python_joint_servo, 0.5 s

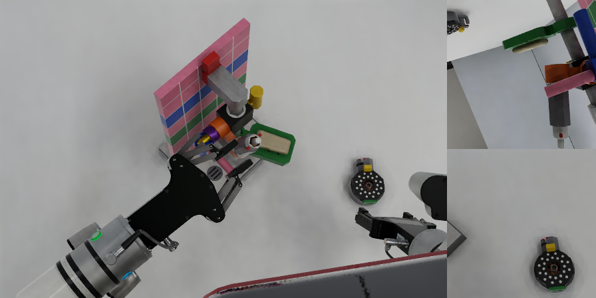R joints -25 111 -133 -113 -13 57 51, 243 -206 73, 51 2 -86, -22 -96 -15, 61. L joints -12 -93 153 75 -21 46 192, 302 11 260, 51 -86 -1, 81 48 34, 20. Camera 100 55 831, 35 -6 -93, -16 -99 0
right.servo_j([-0.444, 1.943, -2.328, -1.977, -0.223, 0.987, 0.896])
right.gripper.move(0.061)
left.servo_j([-0.211, -1.632, 2.672, 1.311, -0.367, 0.805, 3.359])
left.gripper.move(0.020)

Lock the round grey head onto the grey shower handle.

right.servo_j([-0.403, 1.936, -2.369, -1.933, -0.286, 1.010, 0.937])
right.gripper.move(0.062)
left.gripper.move(0.021)
